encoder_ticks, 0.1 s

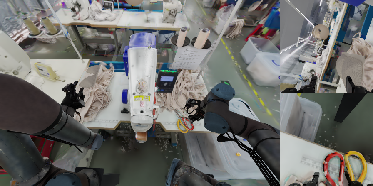R joints 65 -101 138 -126 -90 -44, 354 -317 77, 0 0 -100, -34 94 1, 44. L joints 79 -64 153 -262 -76 -106, 492 412 223, 99 7 -11, -8 -27 -96, 50. Camera 79 0 745, 58 4 -81, 5 -100 -2
2789,896,3622,610,1021,1548,44,2952,1318,3784,-935,1186,841,50

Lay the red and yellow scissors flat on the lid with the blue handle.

2869,899,3613,616,1022,1564,44,2952,1318,3784,-935,1186,841,50
